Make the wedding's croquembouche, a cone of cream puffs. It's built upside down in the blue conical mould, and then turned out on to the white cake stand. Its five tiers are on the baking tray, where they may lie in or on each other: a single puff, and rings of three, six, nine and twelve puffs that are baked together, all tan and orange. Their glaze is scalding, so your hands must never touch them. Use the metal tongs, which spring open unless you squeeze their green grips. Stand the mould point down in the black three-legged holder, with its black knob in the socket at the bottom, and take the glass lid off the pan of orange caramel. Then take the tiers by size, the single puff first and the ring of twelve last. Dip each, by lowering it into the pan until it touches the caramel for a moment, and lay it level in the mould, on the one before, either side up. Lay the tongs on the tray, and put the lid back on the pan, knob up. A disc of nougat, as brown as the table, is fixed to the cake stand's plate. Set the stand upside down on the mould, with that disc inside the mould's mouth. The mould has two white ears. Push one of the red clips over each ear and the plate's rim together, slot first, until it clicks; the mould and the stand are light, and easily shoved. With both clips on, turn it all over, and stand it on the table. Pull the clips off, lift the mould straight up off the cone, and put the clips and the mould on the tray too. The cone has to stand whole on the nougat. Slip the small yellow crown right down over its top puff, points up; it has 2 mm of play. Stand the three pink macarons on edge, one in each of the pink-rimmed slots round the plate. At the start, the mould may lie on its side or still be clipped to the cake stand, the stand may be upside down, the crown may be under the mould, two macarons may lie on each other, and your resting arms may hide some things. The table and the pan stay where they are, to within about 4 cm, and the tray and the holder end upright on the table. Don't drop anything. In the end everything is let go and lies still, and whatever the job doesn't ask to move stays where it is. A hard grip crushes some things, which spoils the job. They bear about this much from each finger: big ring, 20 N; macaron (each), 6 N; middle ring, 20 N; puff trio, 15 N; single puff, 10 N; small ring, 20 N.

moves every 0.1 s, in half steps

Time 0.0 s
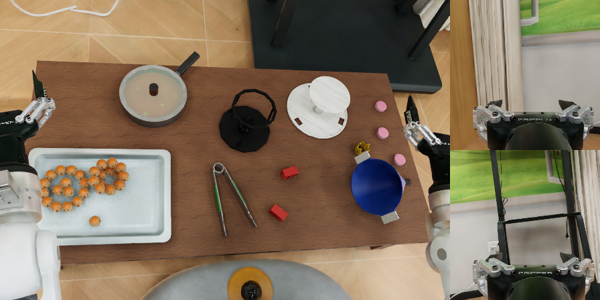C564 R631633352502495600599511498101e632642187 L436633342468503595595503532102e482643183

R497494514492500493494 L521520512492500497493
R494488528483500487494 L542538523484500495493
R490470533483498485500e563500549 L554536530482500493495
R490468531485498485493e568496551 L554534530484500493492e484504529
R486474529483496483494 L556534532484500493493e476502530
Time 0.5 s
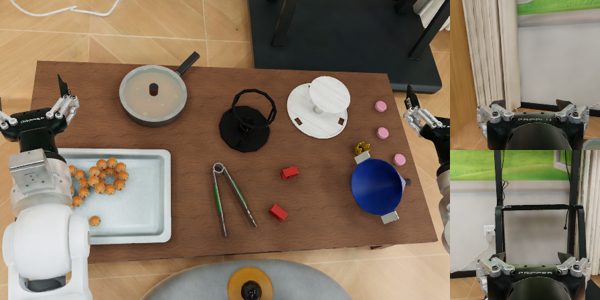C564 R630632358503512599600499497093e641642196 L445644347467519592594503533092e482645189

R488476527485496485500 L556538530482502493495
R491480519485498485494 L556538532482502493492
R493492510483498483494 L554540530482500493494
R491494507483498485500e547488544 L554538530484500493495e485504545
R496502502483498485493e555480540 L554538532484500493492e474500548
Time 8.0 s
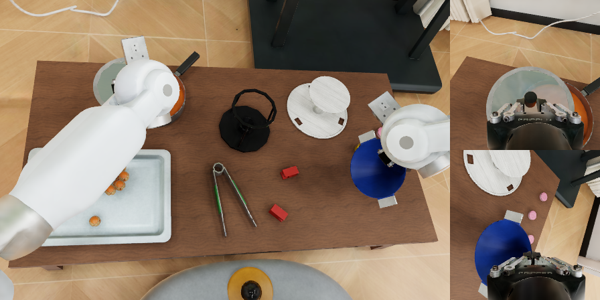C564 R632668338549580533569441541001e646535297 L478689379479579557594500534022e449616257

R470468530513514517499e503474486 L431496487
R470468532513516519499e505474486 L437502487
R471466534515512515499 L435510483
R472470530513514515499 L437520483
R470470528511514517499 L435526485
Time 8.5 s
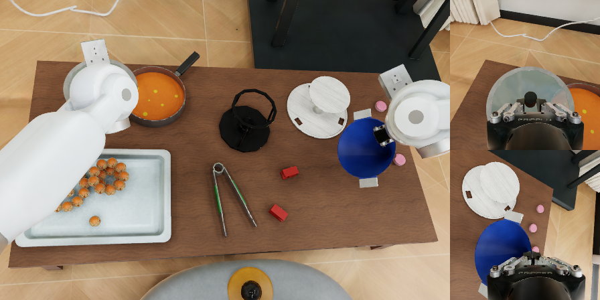C564 R624661345542583536582448525001e648531294 L463690376480579558594500533022e441611251

R472468532513514517499 L433530483
R467466534513516519499e531506486 L435536481
R463462537513518521499e535514487 L439542484e481484487
R470472530511514519499 L451536484e486486493
R468470532511516519499 L469540492
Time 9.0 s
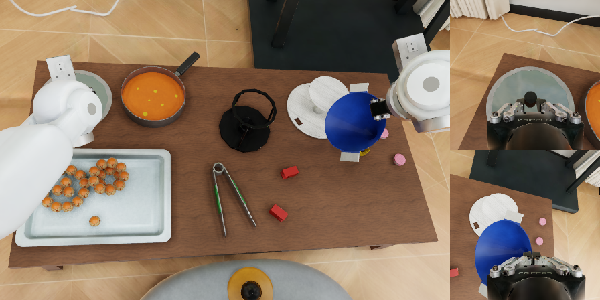C564 R617654353534586539591460508001e654532291 L449699373479579558594500534022e437608247

R461462535512522523499 L490550501
R454452547516522527499e533524490 L496540496
R456452547516522527499e539536491 L497520492
R455456545514524529499
R453456543512522529499
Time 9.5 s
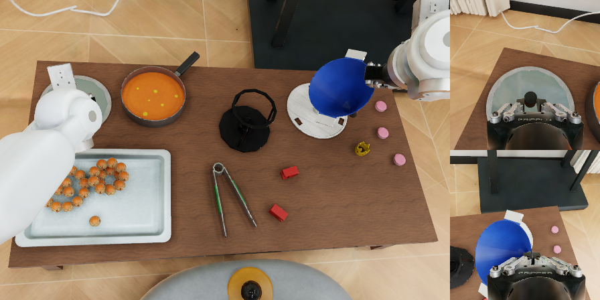C564 R606643363522587544597483485001e659537290 L448704372479579558594500534022e439610248

R453460539510522529499e520536499
R454464533510522529499e522548504
R445484512508524531499
R438496496508524529499
R433506481506522527499e509562511 Le496490506
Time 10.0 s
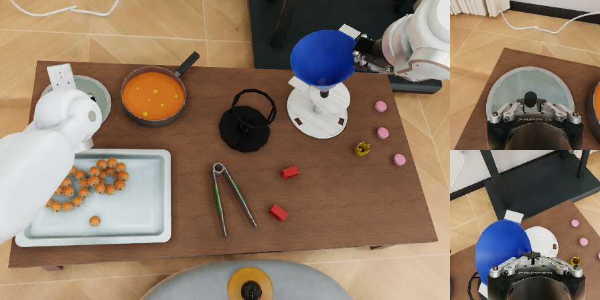C564 R593638367511587548592509463001e661545291 L448704372479579558594500534022e438610248

R428512473504518528499e511578511 Le496490506
R426518469502520532499 L500496502
R430516471502522530499 L500496504
R428514469502520528499e497572510
R426514469504518528499e497588508
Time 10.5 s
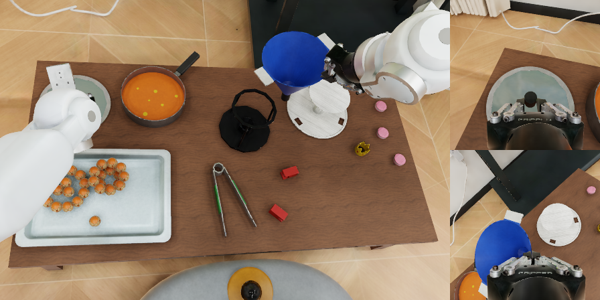C564 R576642361499587550578532446001e661561293 L448704372479579558594500534022e438609249

R432524469502518528499
R446524476500514522499
R461518483499508514499e494562500
R479520490499502508499e498566494
R485526491500500506499
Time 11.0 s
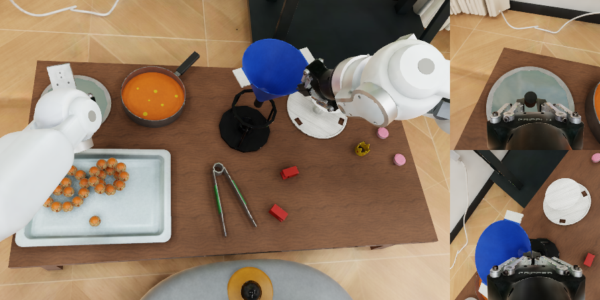C564 R567648357491586551567543439001e660577294 L448704372479579558594500534022e438609249

R492524493
R494516498
R494514500500502502499e496538494
R496512502e499542492
R492514497
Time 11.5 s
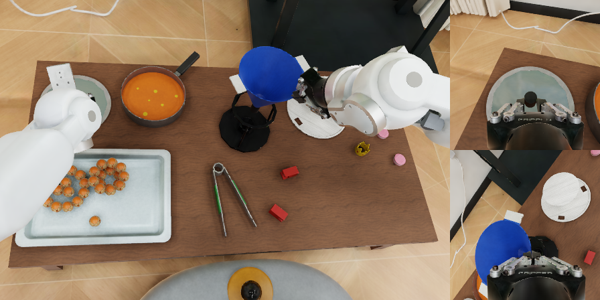C564 R566653356491586550566543438001e660583293 L448704372479579558594500534022e438609249

R494512500 Le496490506
R496508502 Le496490506
R498504502
Re500512496
R498498502e500512496
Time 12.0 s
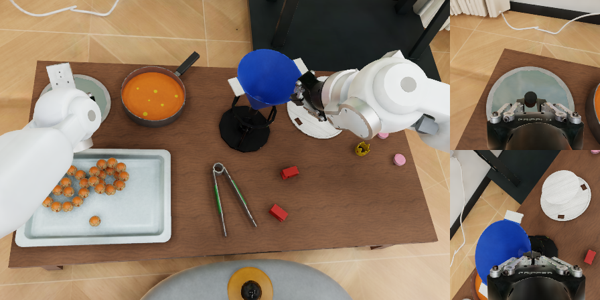C564 R566655356491586550566543438001e659586292 L448704373479579558594500534022e438608249

R496496500 L502502498
R496494502
R496496502
R498496502
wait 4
R500530500
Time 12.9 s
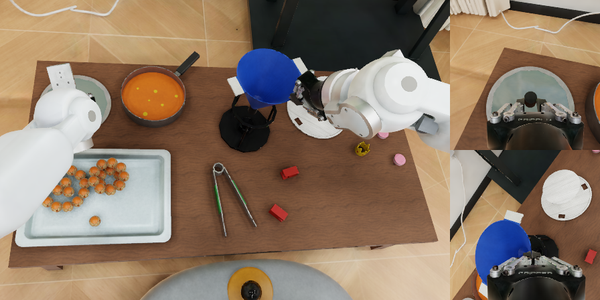C564 R565655357490585551566544439001e659587292 L448704372479579558594500534022e438607250

R500556500
R504560494
R504550496e497538488
R502544500e495540488
R500544494
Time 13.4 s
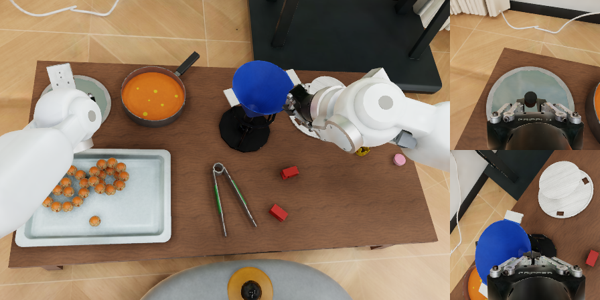C564 R566666356491585551566544439001e658594290 L448704372479579558594500534022e438607250

R500532496
R502518498
R502518498
R500518500
R502520498e497526490
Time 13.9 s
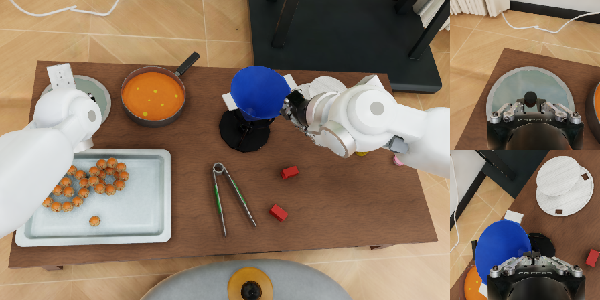C564 R566670357491585551566544439001e658596289 L448704372479579558594500534022e438607250

R502520498e497530488
R500522496
R500520498
R500514498
R500506498
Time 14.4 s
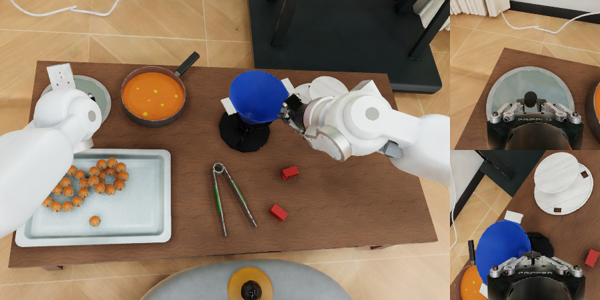C564 R566674356491586551566544439001e658600287 L448704372479579558594500534022e438607250

R500504500500502500520
R500504500500502500520
R500504498500500500515
R502506498500500500505
R502504498
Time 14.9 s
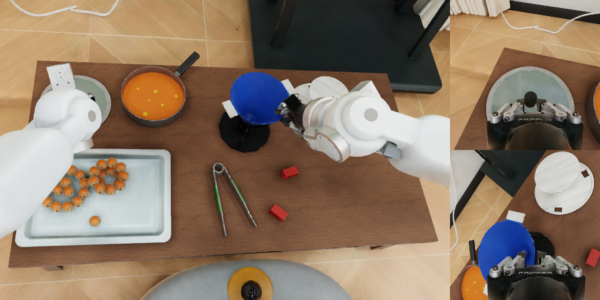C564 R565674356490585551565544439020e657600287 L448704372479579558594500534022e438607250

R502502498
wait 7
L500506500
L500512500
L500512498
L502510496
L502512496
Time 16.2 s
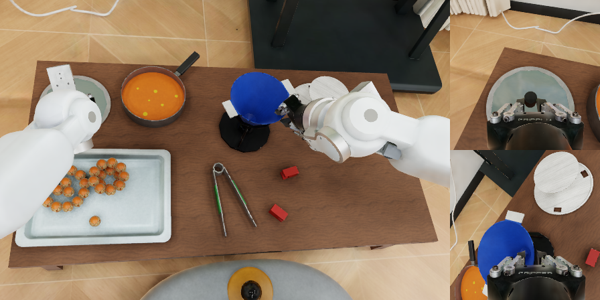C564 R566674356491585551565544438020e657600287 L448705373479579558594500534022e438608250

L502512498
L502512496
L502510496
L502510496
L502512498
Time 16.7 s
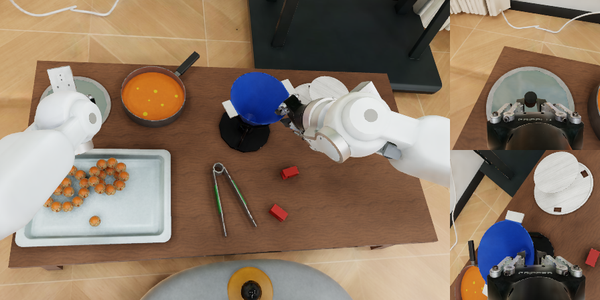C564 R566674356491585551565544438020e657600287 L448706373479578558594500534022e438608250

L500500500
L500500500
hold
hold
hold
hold
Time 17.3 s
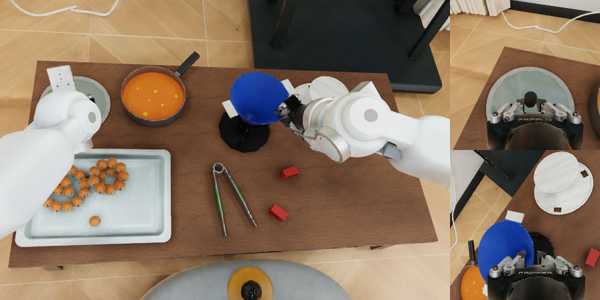C564 R566674356491585551565544438020e658600287 L447706373479579558594500534022e438608250

R503476484 L502502500502500500514
R506450468 L502502500502500500509
R500452478 L502504498500500500507
R518464497511494493500 L502502498500500500513
R544470505517490485500 L500502498500500500513
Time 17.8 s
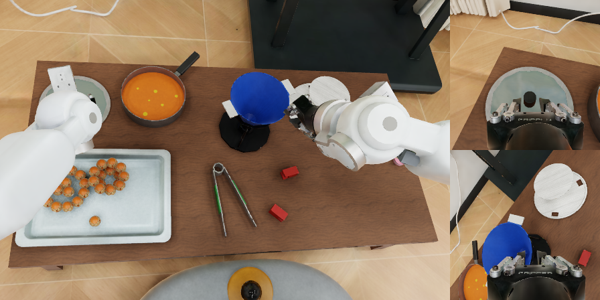C564 R569666353493583555568544442020e661597286 L448706373479578558594500534037e438608250

R558478506520488479507e534488478 L500494494500500500509
R561482510522488478507e534492474 L501486492
R554500506520488477509 L507462482498502502500
R552510508520486477506 L514444473498504502500
R532512502511490487500 L513452485
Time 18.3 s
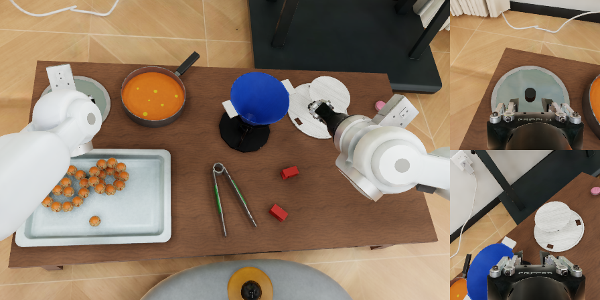C564 R583663356501572569582539458030e669594281 L449699369479579557594502533043e434605247

R532520502513492485505 L521464483496514506500
R535526509522488480505 L528468470487524509500
R542548501520486475507e514526471 L534464468485530511500
R546554503520488475505e512534469 L534468470485532513500
R542564501520488477507 L536472469485532515505
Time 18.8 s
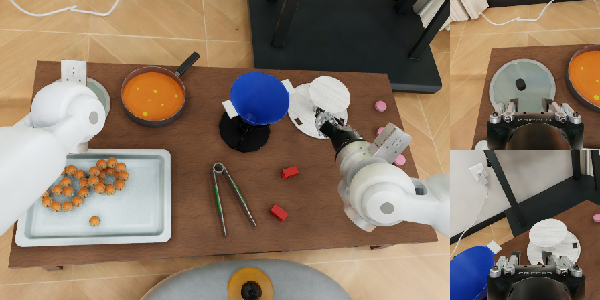C564 R592670359504555583592530475039e671598276 L456693360484584551599513509043e430598246

R540566501520488475506 L536472469485532515505e485452515
R542570501520488473516 L536472469485532513505e484440521
R536570503520488475513e496548470 L532470468485534513500
R536572503520488475508e495556464 L533472466485534513500
R540574503520488475500 L528470468485534513500
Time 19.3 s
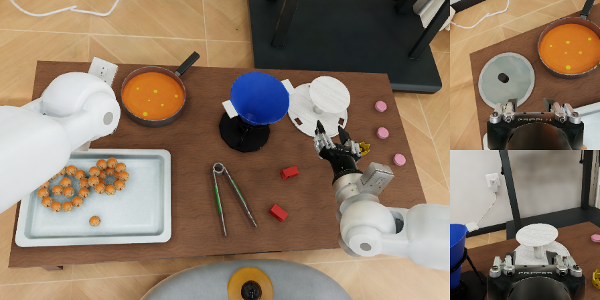C564 R601684360504535593599512492054e671607270 L466687351489590543595523477049e428580252

R538570505520488475500 L527472466485534513500
R538570505520488475500e482554469 L527472466487536513500
R522546502511494485500e490544465 L529472466487536511505
R518524497 L527472466487536511505e531398540
R498500504 L527472466487536509505e536404535
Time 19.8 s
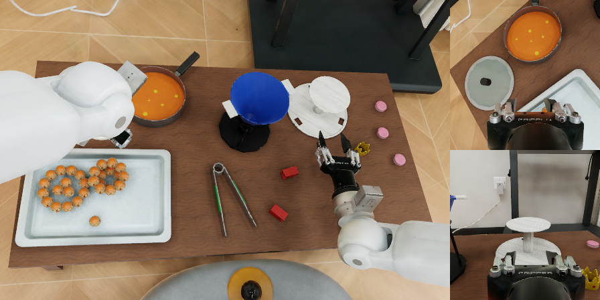C564 R607694361502525597600499498054e669615265 L475681342494594533580525445053e432555263

R496498504 L525472466487536509500
R496500502e502514478 L522474470487532507500
Re504518474 L524480474490526505500e531442520
R504502500 L515482481494522506500e533446518
L507488488498512504500
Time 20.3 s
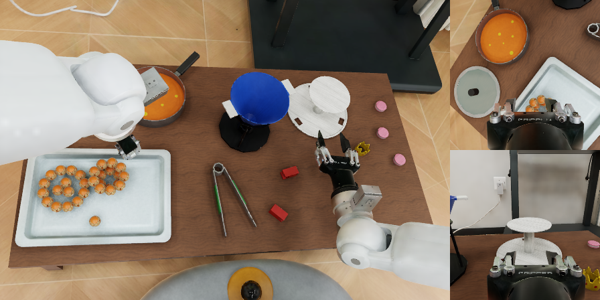C564 R606694361502524597600500498054e669617262 L481676335496597526563522426055e440540268

L505490492498510502500
Re504514476 L509492491496512502500e531458516
Re504516472 L511490493496510502500e541450521
R506502498 L503490492498510504500
L503492490498510502500
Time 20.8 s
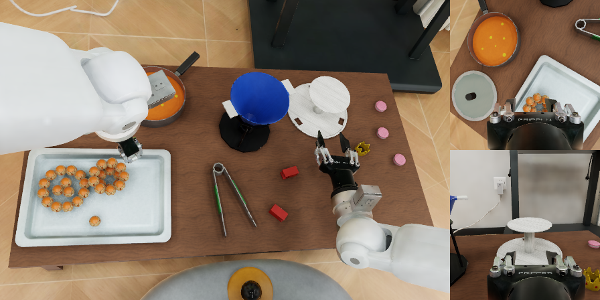C564 R606695361502525597600500498054e669619259 L483675332497597523556521419055e446533271

L509492491496510500500e537460515
L508492495498510500500e549454520
Re501512480 L496492500500506504500
Re501510482 L494498498
hold
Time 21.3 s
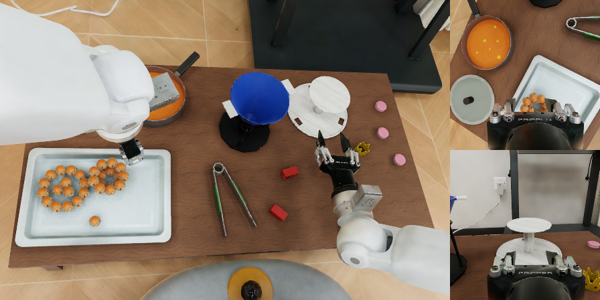C564 R606694361502524597600500498054e669620257 L485674331498598521551519416055e452527273

hold
hold
L513488487494516502505
L526478472490530503505
L534476472490534503505e559450512
L534480470488536503500e569450515
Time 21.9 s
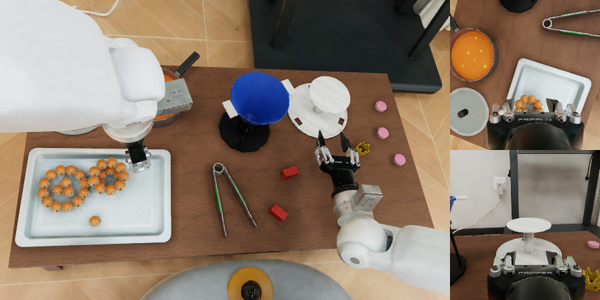C564 R607694361502524597600500498054e669620257 L491670325500599514532513406060e459521274

L528484472488538505500
L530488476488536503500
L536494479488536501500
L537496485490536499500
L541504491490536499505
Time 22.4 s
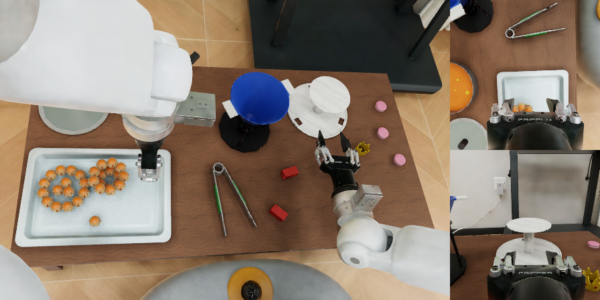C564 R606694361502524597600499498054e669620257 L499668319501600502499502400061e470517278

L542510495490536499505
L544520501490536495505e508534527
L546528507488536493500e498548530
L549534510489534491513
L551534514491536491512
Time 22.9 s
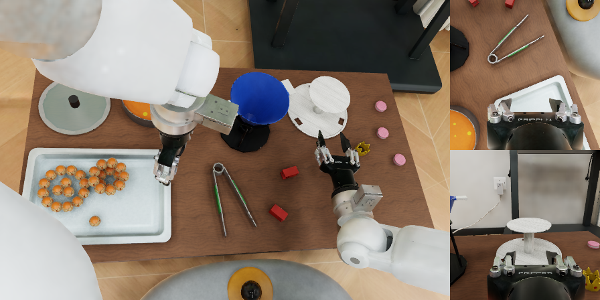C564 R606694361502524597600499498054e669620257 L510674319505600491465494406073e475524285

L547532511493536491508e504554528
L545532513493534489500e494562526
L553534510491532487500
L549534512491534487500
L549534512491536487500e504566522
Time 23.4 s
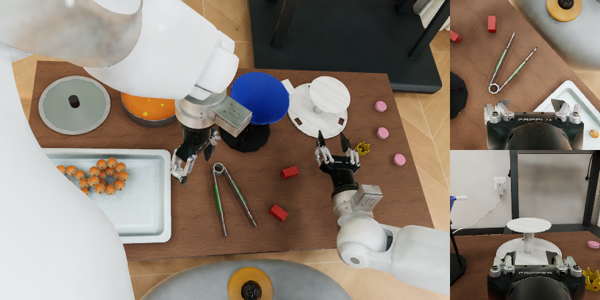C564 R606694361502524597600499498054e669620257 L521682322509598481435491424078e479537292

L545534513493534487500e497574520
L553532512493532485500
L549532512493534485500
L531520508497520492500e501552510
L524520508496516494500e492554505
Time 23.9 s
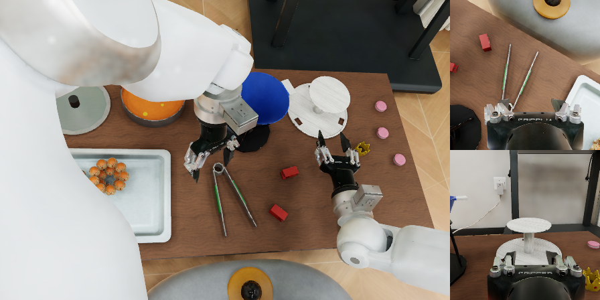C564 R606694361502524597600499498054e669620257 L531688324511596473417494445078e481552296

L534520506495520490500
L536522507495520492500
L520512505496510496500e498542502
L514510505498508496500e486544499
L520510503497508492500
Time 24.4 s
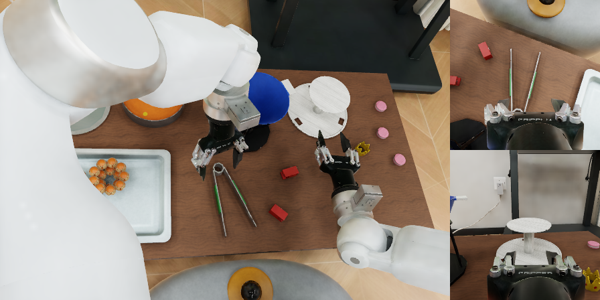C564 R606694361502524597600499498054e669620257 L536692325512594468410497457078e481562297

L522512502496510494500
L516512503498510496500
L514510501498510496500e494542498
L512510503498508496500e488548495
L520508499496506494500
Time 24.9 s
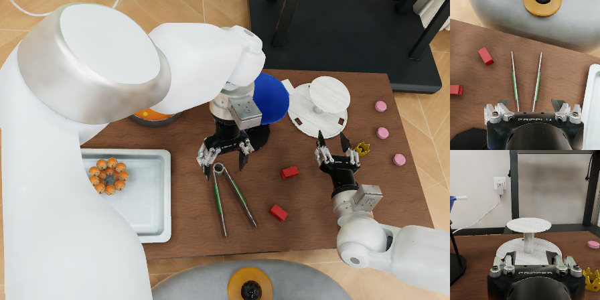C564 R606694361502524597600499498054e669620257 L539694325512593465406499465078e482570297

L512504501
L506502500e498512498
Le494510498
L504502498
hold
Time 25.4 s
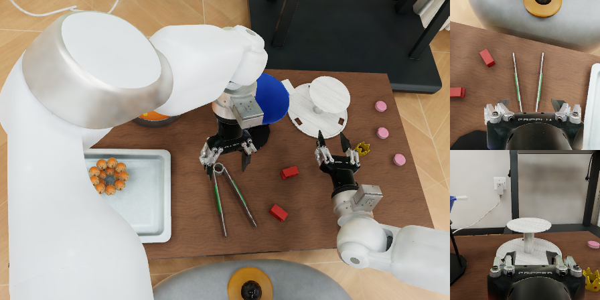C564 R606694361502524597600499498054e669620257 L540694326513593464406500467078e482573296

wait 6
L502526494
L505546488
L505538486e495542492
L503530490e489542489
L509526493
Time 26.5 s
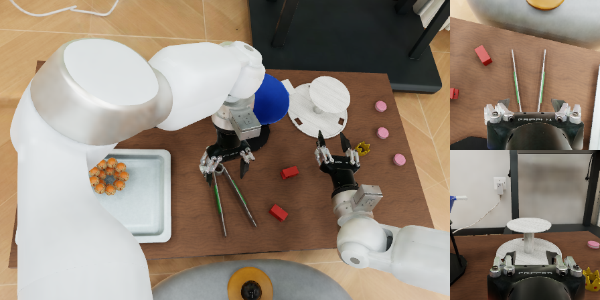C564 R606694361502524597600499498054e669620257 L541702324512593464406500467078e482580295

L507528488
L505520492
L502516494e493526491
L500516496e489530489
L507514492
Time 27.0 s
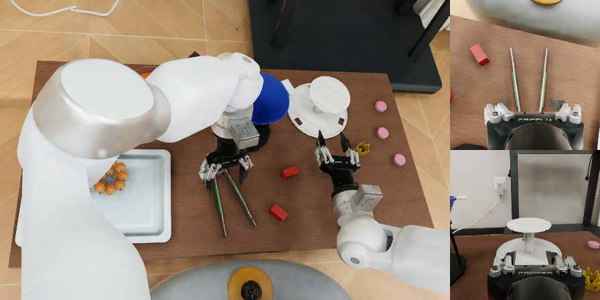C564 R606694361502524597600499498054e669620257 L541707322512593464406500467078e482586294

L506512494
L502514496
L502512496
L502506496500500500460e492516493
L500502498500500500460e492512493
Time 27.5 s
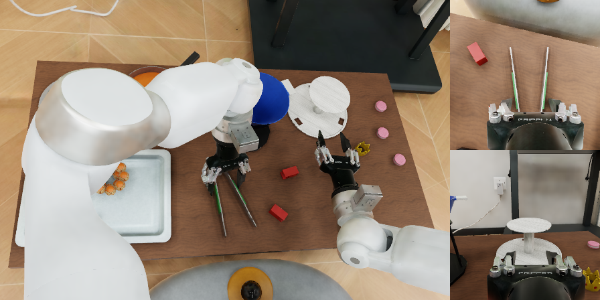C564 R606694361502524597600499498054e669620257 L542709321512593464406500467058e482589293

L504500498500498498460
L498502496500500500473
L496504496500500500483
L496504498500500500490
L496500500500500500493
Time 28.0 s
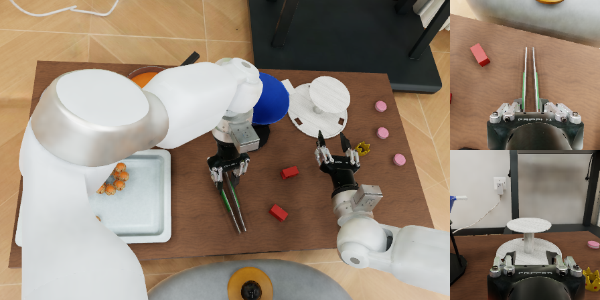C564 R606694361502524597600499498054e669620257 L542709321513593465406501466030e480588293

L498500500500500500493
L498500500500500500493
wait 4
L498468500
L496434500
L490424503510502501490
L482434501520506501490
L469452486526508502490
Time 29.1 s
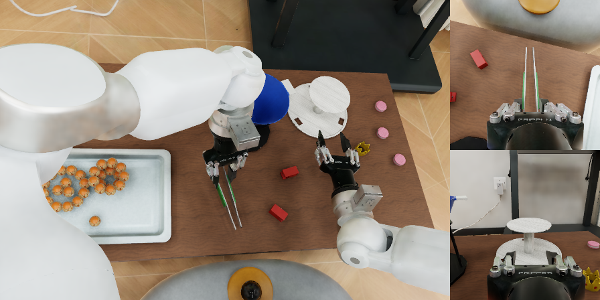C564 R606694361502524597600499498054e669620257 L537697321511596473406501467030e469579291

L459462481530510502490e410462463
L452468474532510502490e409470455
L458466473532510500490
L456466473534510502490
L454470473534510502490
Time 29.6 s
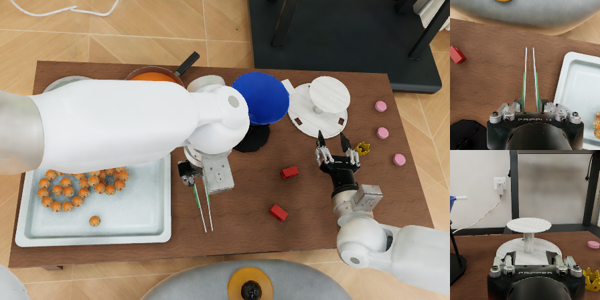C564 R606694361502524597600499498054e669620257 L522690318505600504403506475030e448570279

L454470469532510502490
L452470472532510502490
L452470472532510502490
L452472472534508502490e439498425
L452474472534508502490e442504422
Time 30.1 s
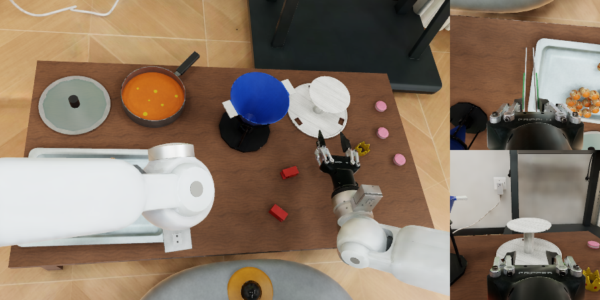C564 R606694361502524597600499498054e669620257 L508682315503593537401509486030e432566262

L452478466530508502490
L450478466530508504490
L448478468532508504490
L450478468530508502490
L446482466530506502490
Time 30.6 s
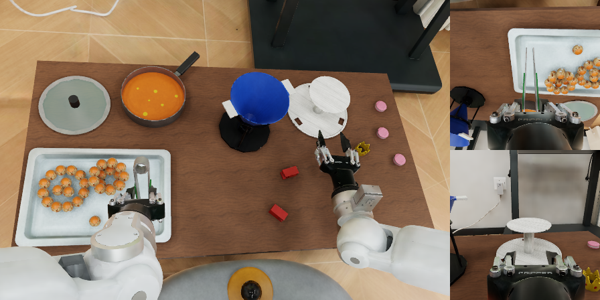C564 R606694361502524597600499498054e669620257 L494675310504577564400508497030e420566239

L444482470532506504490
L442486468530506504490
L442484472530504502490e484502389
L438484473530504504490e491500399
L438484475530504504490
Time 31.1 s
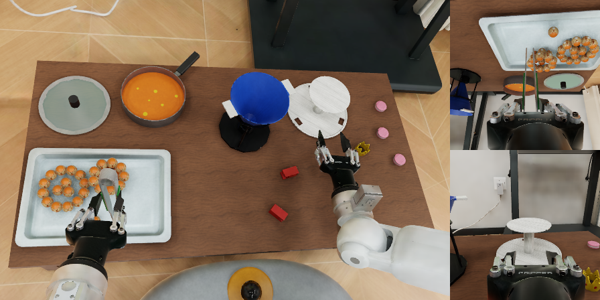C564 R606694361502524597600499498054e669620257 L480667305507553585400504505030e416566215

L443488478528504504490
L459498483518502505490
L467506488514502503507
L471504492516504501500
L473510490510502503500
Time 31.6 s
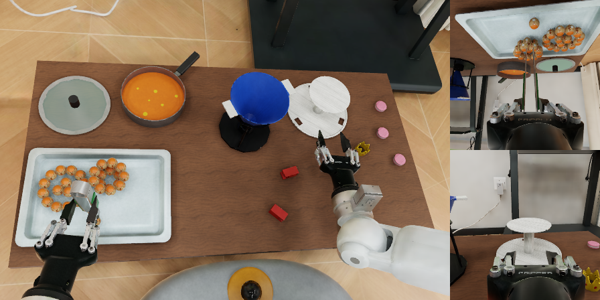C564 R606694361502524597600499498054e669620257 L471666301508538592400501509030e416566210

L486516495504502502514
L496514502504500500508
L498516502
L502516502
L500514502
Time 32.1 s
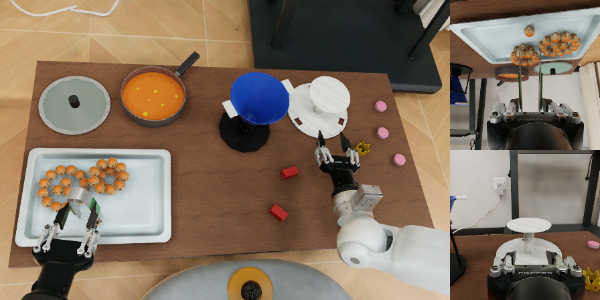C564 R606694361502524597600499498054e669620257 L470670301508537593400499509041e416570209

L500514502
L500512502502502498507
L502506502
hold
L502498504
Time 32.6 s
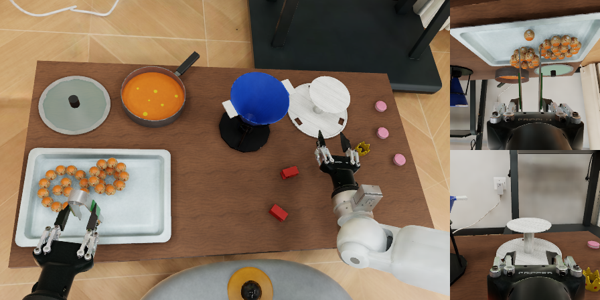C564 R606694361502524597600499498054e669620257 L470672301509536593400500510041e416572208

L502498504
L502498504
hold
hold
hold
hold
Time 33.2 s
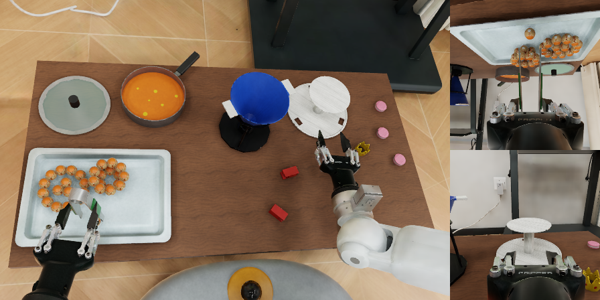C564 R606694361502524597600499498054e669620257 L470672301509536593400500510041e416573208

hold
hold
L500516500
L500528500498498500500
L500530500
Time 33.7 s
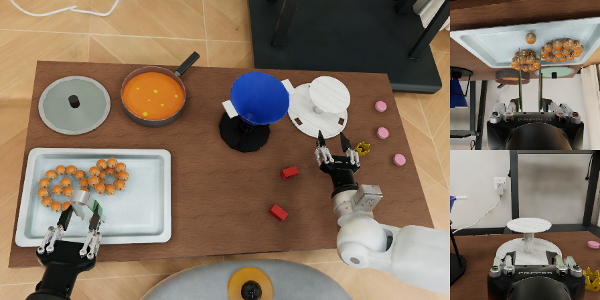C564 R606694361502524597600499498054e669620257 L470675301509536593400500509041e417575208

L498522502
L496520500
L498516500
L500516500
L500514500
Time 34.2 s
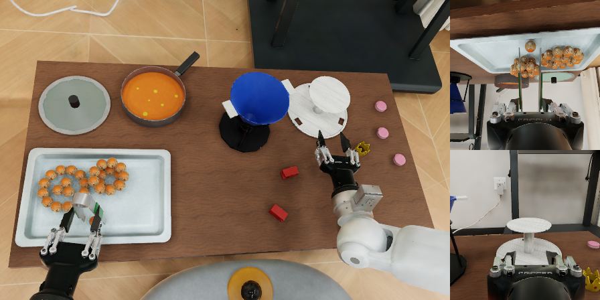C564 R606694361502524597600499498054e669620257 L470680301508537593400500509041e417579208

L500514500
L500510500
L500504500500502502490
hold
L498500500500500500489
